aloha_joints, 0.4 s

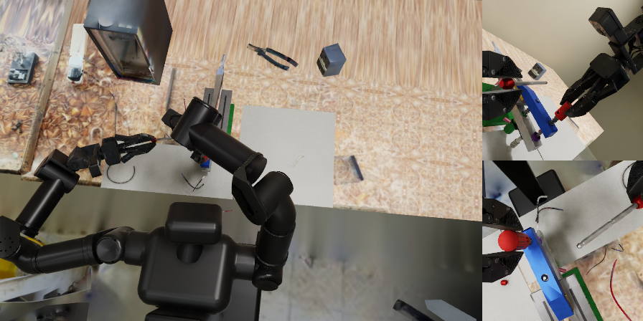R joints 22 -179 -59 -86 -137 76 19, 335 23 221, 1 3 -100, 90 -44 -1, 30. L joints 68 71 61 -123 40 -36 -37, 356 207 234, 40 -91 -10, -68 -23 -69, 16. Camera -20 -146 1445, 28 3 -96, 13 -99 0
[1.180, 1.243, 1.057, -2.152, 0.699, -0.621, -0.645, 0.15, 0.392, -3.127, -1.021, -1.509, -2.389, 1.330, 0.339, 0.29]

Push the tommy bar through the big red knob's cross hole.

[1.139, 1.522, 0.963, -1.874, 0.602, -0.953, -0.622, 0.00, 0.392, -3.127, -1.021, -1.509, -2.389, 1.330, 0.339, 0.00]
